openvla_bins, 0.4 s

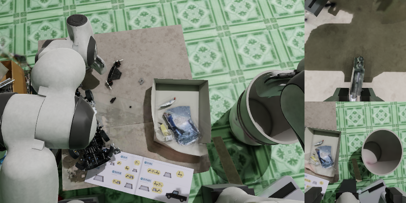R 342 -24 582, 1 28 96, 100 -9 1, 78. L -282 -170 1053, -8 39 92, -74 -64 20, 13. Camera 989, 0 -29 -96

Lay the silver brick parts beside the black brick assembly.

128 128 128 128 128 128 254 128 130 138 128 128 128 32
